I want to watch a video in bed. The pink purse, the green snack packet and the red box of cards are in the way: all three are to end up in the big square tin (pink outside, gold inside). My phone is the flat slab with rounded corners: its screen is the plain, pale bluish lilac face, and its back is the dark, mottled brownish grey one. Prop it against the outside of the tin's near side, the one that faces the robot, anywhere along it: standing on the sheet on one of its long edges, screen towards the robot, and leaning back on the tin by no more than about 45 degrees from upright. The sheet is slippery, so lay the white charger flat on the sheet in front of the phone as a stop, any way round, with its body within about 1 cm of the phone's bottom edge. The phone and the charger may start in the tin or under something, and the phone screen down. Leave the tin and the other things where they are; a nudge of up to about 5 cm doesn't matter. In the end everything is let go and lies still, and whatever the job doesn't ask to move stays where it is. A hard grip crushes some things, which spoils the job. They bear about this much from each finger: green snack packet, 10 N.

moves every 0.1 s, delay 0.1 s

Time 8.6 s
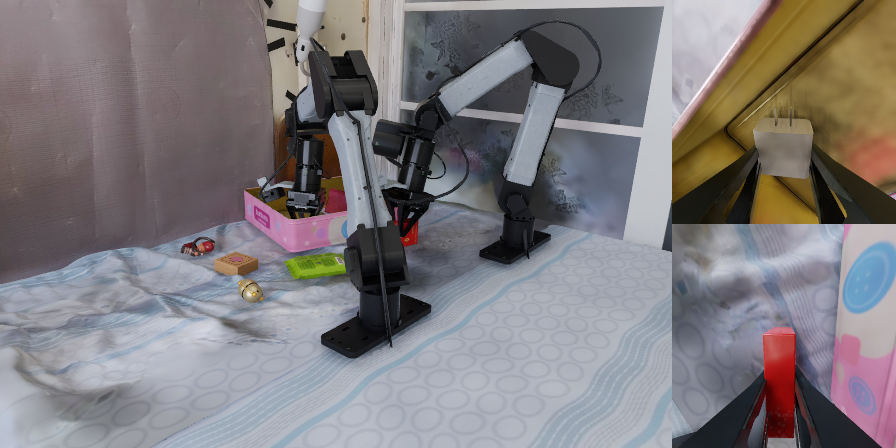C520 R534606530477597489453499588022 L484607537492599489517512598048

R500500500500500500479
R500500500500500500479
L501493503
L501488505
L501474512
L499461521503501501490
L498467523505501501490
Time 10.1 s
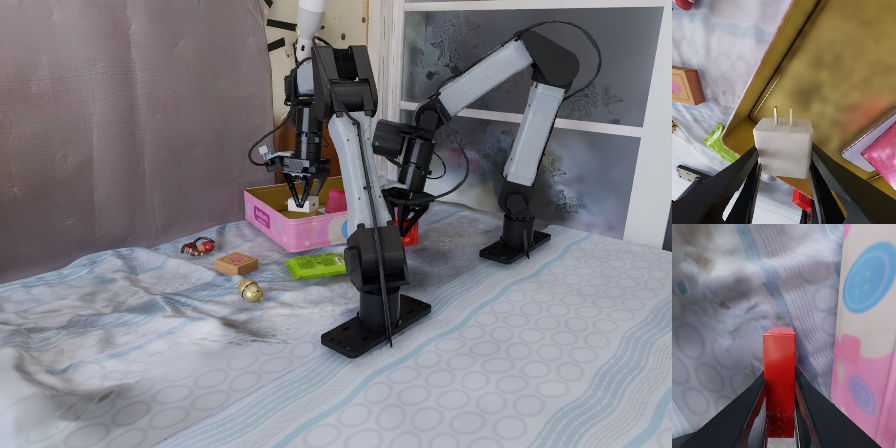C520 R534606530477597489453499588022 L484590539494599487542514589048

L499469480507532498490
L498474479506532498490
L497479478505532499490
L498481478505533499490
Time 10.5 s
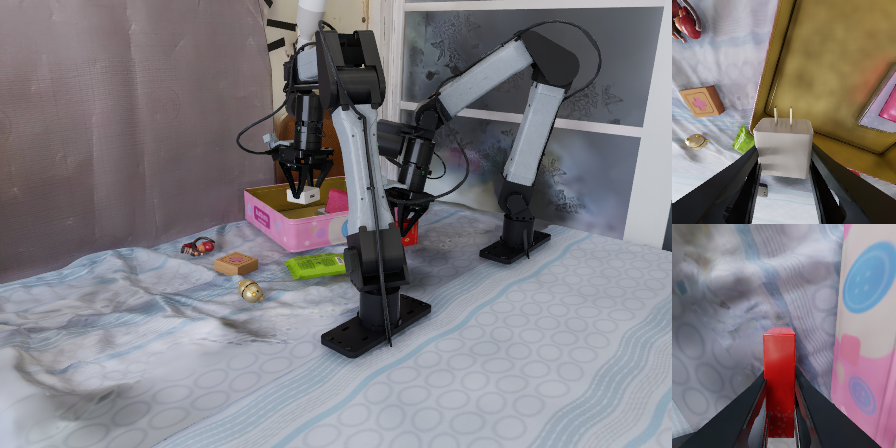C520 R534606530477597489453499588022 L484584530494599492569510572048

L499481477505533499490
L499482477506533500490
L499483477506533500490
L498484477506533500490
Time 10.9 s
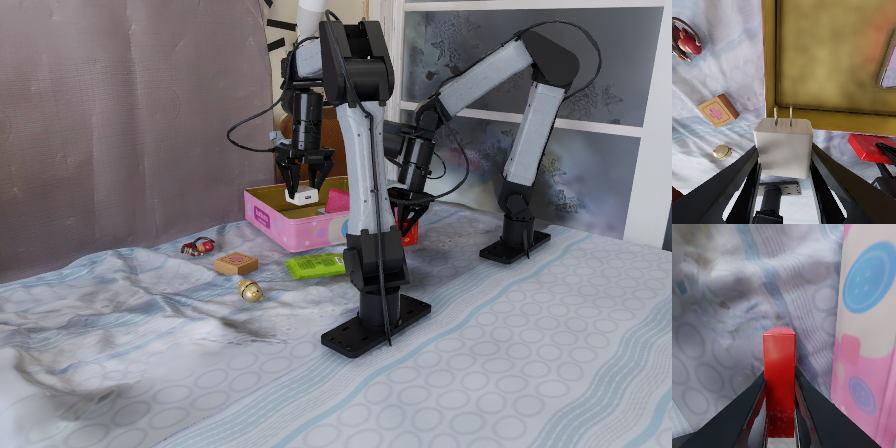C520 R534606531477597489453499588022 L483582522494600494585508552048

R500492500 L498486477505533501490
R500485500 L499487478505533501490
R497470501500502501490 L500488480505531501490
R490455502500503504490 L499489482505529501490
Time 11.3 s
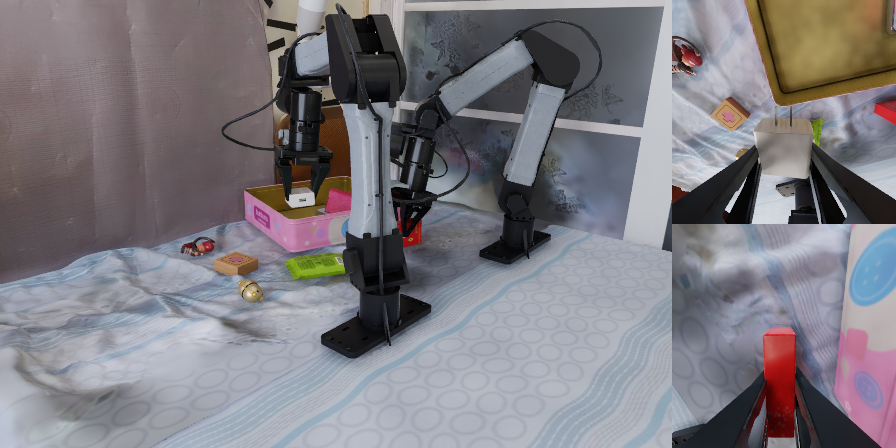C520 R537605530482598488453502588022 L483580513493600497596507526048

R482451503501503508490 L500490486505525501490
R474448507502505510490 L500491487505524501490
R475450509501506508490 L500491487505524501490
R474451511501507507490 L500491486505523501490
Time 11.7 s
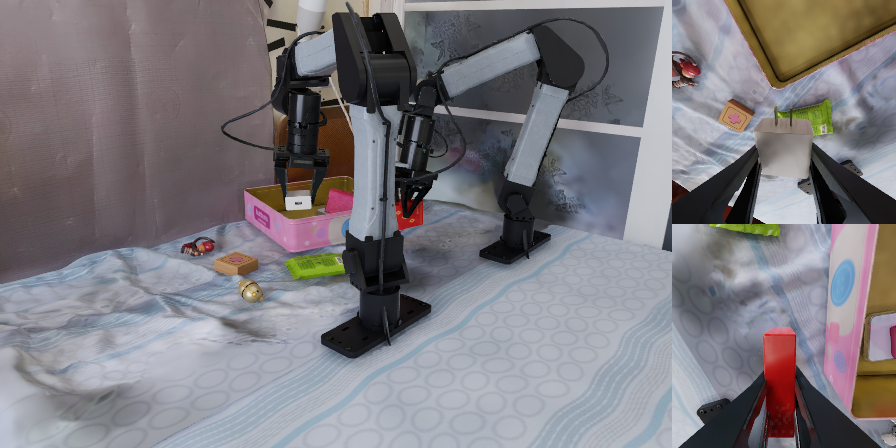C520 R536593530482598489455502589022 L482580507493600500600507504048

R468457516501507506490 L500491487505522502490
R463465521501508504490 L500492488506522502490
R462470522501508504490 L500492489505521502490
R461476524502508504490 L500492492505518501490
